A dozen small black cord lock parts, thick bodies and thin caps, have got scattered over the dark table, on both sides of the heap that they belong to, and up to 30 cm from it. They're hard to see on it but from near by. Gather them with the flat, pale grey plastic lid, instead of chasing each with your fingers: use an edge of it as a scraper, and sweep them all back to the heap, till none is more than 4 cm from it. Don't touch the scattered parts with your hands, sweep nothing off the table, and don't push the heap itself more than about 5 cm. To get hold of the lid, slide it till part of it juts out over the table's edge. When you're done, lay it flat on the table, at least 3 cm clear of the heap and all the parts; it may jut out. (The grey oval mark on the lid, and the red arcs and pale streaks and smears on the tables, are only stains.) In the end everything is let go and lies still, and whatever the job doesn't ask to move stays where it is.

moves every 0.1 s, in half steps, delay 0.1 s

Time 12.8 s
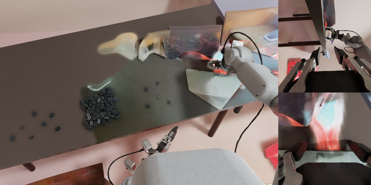C559 R598773450507590543598501481102e617674332 L541767373561500579499400500039e449734242

R499504468500508500500e525484488
R499504464500516500500e521484490
R498504456498516498500
R494504453498518500500
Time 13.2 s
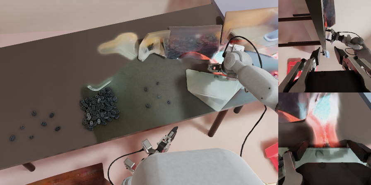C559 R599773444512590542596501472102e621673330 L541767373561500579499400500039e449734242

R493504447498520500500
R489504445498520500500
R485504442500520502500
R483504444500520502500
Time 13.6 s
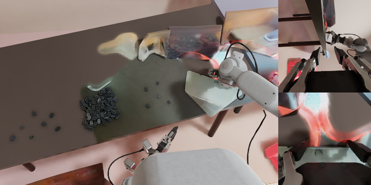C559 R598773434519590540590501457102e625674327 L541767373561500579499400500039e449734242

R481504444498522502500
R477504444498522502500
R475504445498522500500
R475504445498522500500
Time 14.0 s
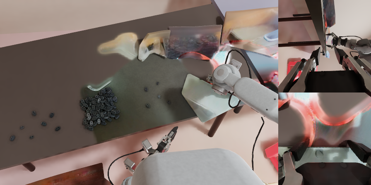C559 R596773424525590536581500442102e627676324 L541767373561500579499400500039e449734242

R471504447498520502500e499520492
R467504447500520502500e497520494
R465504448500520502500
R462504454498518502500
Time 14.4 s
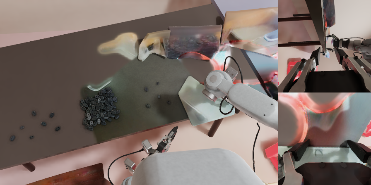C559 R593773414531589532571501429102e627678323 L541767373561500579499400500039e449734242

R471504471498512502500
R483494488
R492482495
R498460502500492502500e516466502
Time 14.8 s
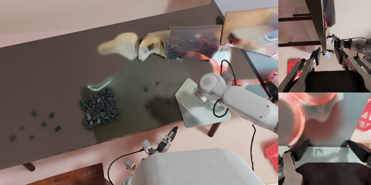C559 R590773409532590529567500426102e626678324 L541767373561500579499400500039e449734242

R503438512502488502500e524454498
R506450519504492500500
R497476512
R497492506
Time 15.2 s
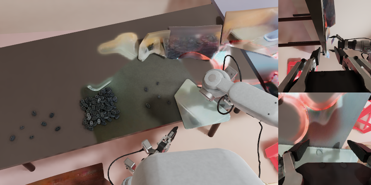C559 R591766410530590530571500430102e629674323 L541767373561500579499400500039e449734242

R497490506
R497490508
R499490508
R499492506
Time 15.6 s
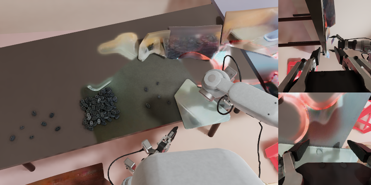C559 R590766410530590530571500430102e629674323 L541767373561500579499400500039e449734242

R500494504
R500496502
hold
hold
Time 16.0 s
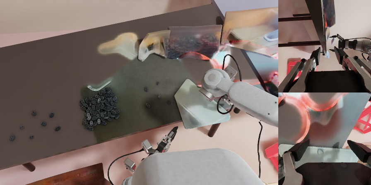C559 R590765411530590531571501430102e629673323 L541767373561500579499400500039e449734242

hold
R506490501 L504500502500496500500
R510480501 L510502505
R522460502 L519502508500494500500
R526446502500498500500 L521504510500492500500e508504519
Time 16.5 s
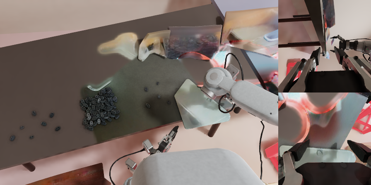C559 R592761411530590531571500430102e632671321 L542767374559500581499400500039e451734243

R538442500506488499500 L529502513500490500500e512506525
R543446494508478497500e555454453 L535502513500490502500
R550458485511468495500e562454436 L537502516500490500500
R546464484513462493500 L537502516500488498500
